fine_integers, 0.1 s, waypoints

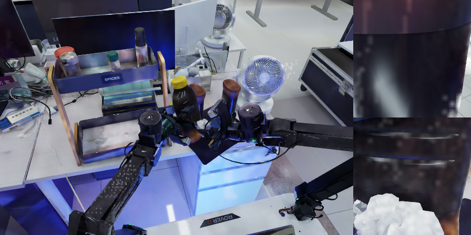R 248 11 281, 69 64 -35, 68 -73 1, 44. L 302 65 335, 65 -76 1, 72 61 -33, 56. Camera -286 236 867, 71 -17 -69, -24 -97 0
24804,1087,28061,-21291,-8415,-14814,4381,30181,6460,33545,4280,15839,-9362,5613

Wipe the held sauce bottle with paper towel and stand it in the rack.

25530,1791,27893,-21191,-8473,-14919,0,31008,7142,32822,3753,16069,-8959,1563
